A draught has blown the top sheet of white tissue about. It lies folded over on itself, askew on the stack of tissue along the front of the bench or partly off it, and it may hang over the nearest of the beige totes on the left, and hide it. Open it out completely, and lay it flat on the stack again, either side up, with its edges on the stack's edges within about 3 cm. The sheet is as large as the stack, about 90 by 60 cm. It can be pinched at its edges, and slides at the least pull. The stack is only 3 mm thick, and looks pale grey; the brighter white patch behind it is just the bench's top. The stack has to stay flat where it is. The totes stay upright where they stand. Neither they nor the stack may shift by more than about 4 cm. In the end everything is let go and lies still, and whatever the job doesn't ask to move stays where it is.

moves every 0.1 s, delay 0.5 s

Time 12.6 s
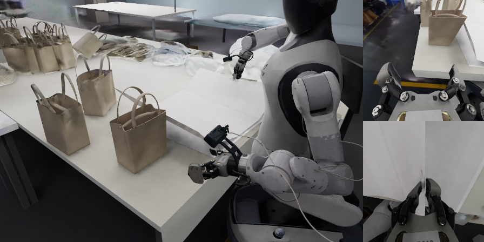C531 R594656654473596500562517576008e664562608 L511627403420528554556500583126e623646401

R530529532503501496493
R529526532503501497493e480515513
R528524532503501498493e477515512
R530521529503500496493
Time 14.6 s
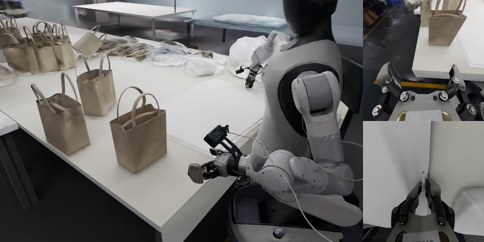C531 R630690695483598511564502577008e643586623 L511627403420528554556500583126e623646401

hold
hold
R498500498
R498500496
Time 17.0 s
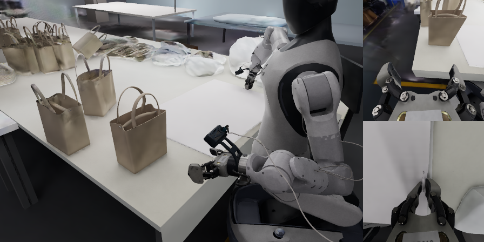C531 R627690689483598511563502577008e638578622 L511627403420528554556500583126e623646401

hold
hold
hold
hold
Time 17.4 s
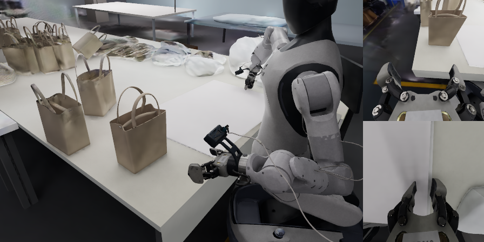C531 R627690689483598511563502578035e638578622 L511627403420528554556500583126e623646401

hold
hold
hold
hold
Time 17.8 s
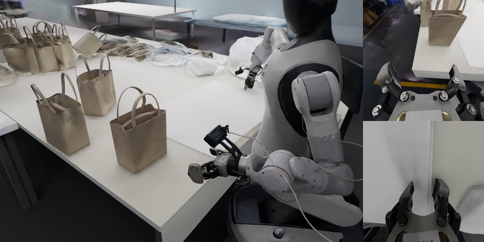C531 R627689689483598512563502578049e638578622 L511627403420528554556500583126e623646401

R500493500
R500487500
R499469499501500501500
R498457496502500502500
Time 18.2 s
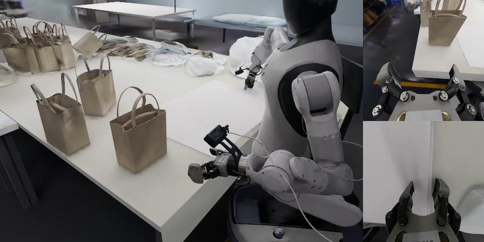C531 R627690689483598511563502578049e638578622 L511627403420528554556500583126e623646401

R496450496504500504500
R496451493505501505500
R495452491505501506500e497459479
R494452490505500506500
R494452490505500506500
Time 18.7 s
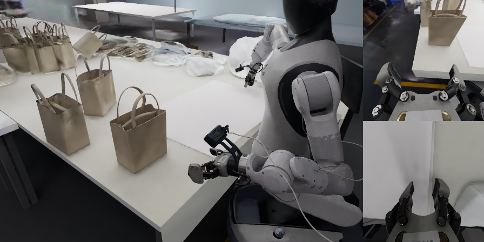C531 R627684688482598511563503578049e637574621 L511627403420528554556500583126e623646401

R494452490506501507500
R495460492505501506500e522474475
R496468493504501504500e528481478
R495478495502500504500
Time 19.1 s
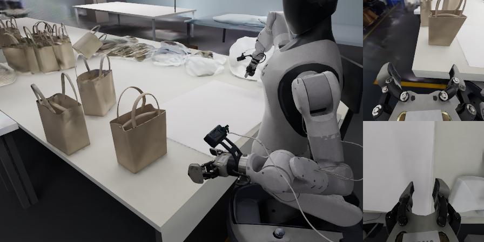C531 R624662686474595519562502578049e635555613 L511627403420528554556500583126e623646401

R496485497501500503500
R499494498
R500497499e511500497
Re510501498
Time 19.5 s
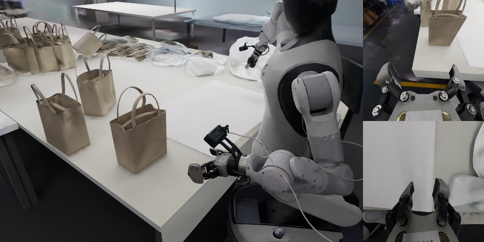C531 R622645683467591526563500578049e638543603 L511627403420528554556500583126e623646401

hold
hold
hold
hold
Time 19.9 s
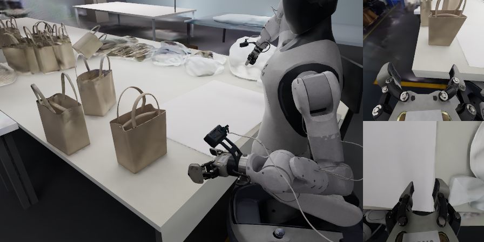C531 R620640682465589527562501578049e643540600 L511627403420528554556500583126e623646401

hold
hold
hold
hold
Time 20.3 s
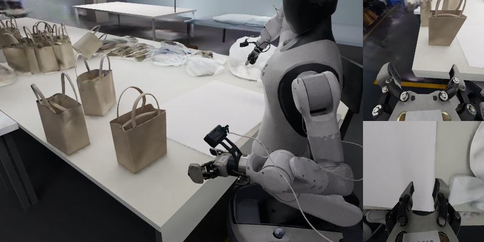C531 R621639682465589527563501578049e645541599 L511627403420528554556500583126e623646401

hold
hold
hold
hold
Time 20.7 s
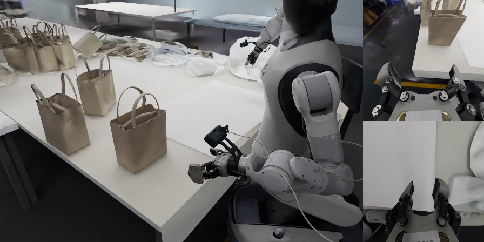C531 R621639682465589527563501578049e645541600 L511627403420528554556500583126e623646401

hold
hold
hold
hold
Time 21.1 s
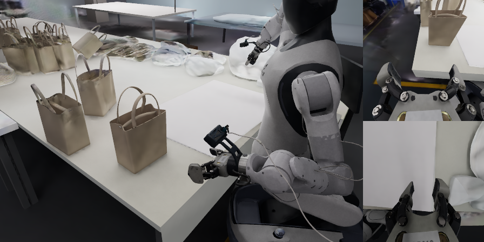C531 R621639682465589527563501578049e645541599 L511627403420528554556500583126e623646401

done
